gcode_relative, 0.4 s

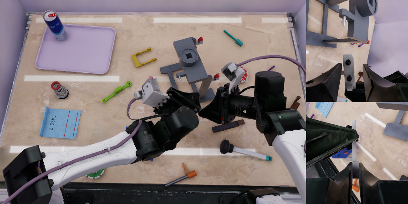R 262 -140 188, 37 79 -49, 57 -61 -56, 10. L 295 -99 200, 88 -24 -41, 24 -51 82, 36. Camera 1 -10 907, 37 3 -93, 2 -100 -2

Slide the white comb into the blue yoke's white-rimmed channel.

T1 G91 G1 X-0.1 Y0.7 Z-0.4 A0.0 B0.1 C-0.3 S0.0
T2 G91 G1 X-8.8 Y8.8 Z-3.0 A1.5 B0.4 C0.8 S36.1
